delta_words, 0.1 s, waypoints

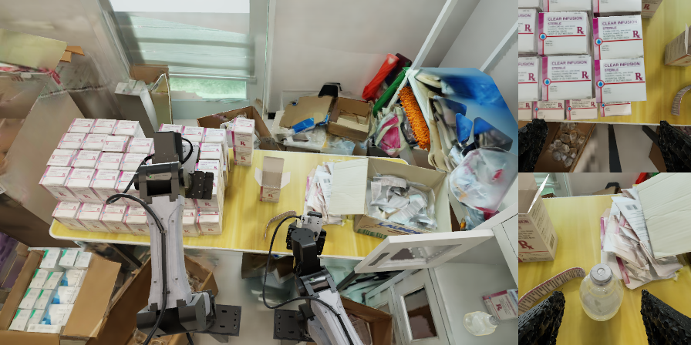R 168 852 364, 18 48 86, 98 -1 -20, 64. L -166 669 396, 1 88 47, 100 2 -6, 92. Camera 970, 2 84 55, 100 -2 0

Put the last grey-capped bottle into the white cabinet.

R right 1 down 4 away 7 tipaway 1 open 1 L right 0 tipaway 0 open 1
